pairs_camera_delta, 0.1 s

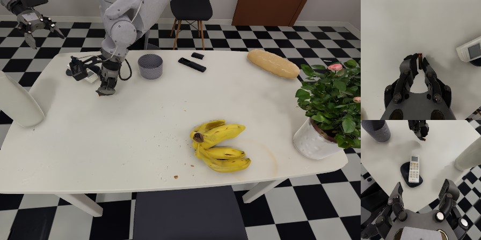R -486 -290 688, 59 77 25, -55 61 -57, 99. L -287 -108 691, -44 69 58, -48 -72 50, 9. Camera 541, 6 -60 -80

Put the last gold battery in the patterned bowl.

R: position x=+0 y=+0 z=+0 rotation rx=-0.1 ry=+0.1 rz=+0.0 grip=+1 | L: position x=+19 y=-41 z=-26 rotation rx=+1.3 ry=+2.3 rz=-1.0 grip=-9
